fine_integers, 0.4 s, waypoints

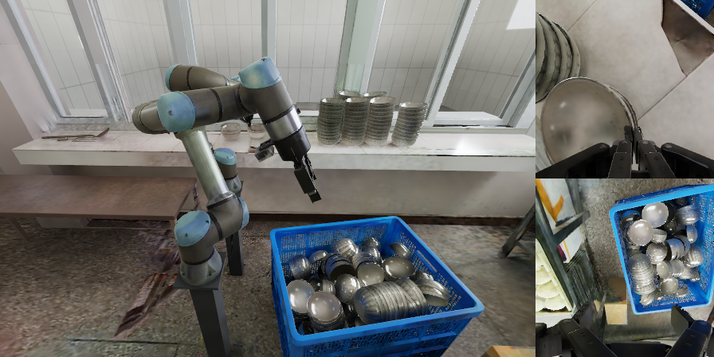R 372 -343 288, 46 -1 -89, 3 100 0, 88. L 87 730 109, 23 7 -97, -65 -73 -20, 5. Camera 269 -833 612, -3 86 -51, 100 3 0
37243,-34329,28794,453,26630,-50,8760,8691,72985,10893,-27778,10826,-2835,479

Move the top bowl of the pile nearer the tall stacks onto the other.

37245,-34329,28797,454,26629,-50,8760,7921,72892,15366,-27724,10813,-2829,0
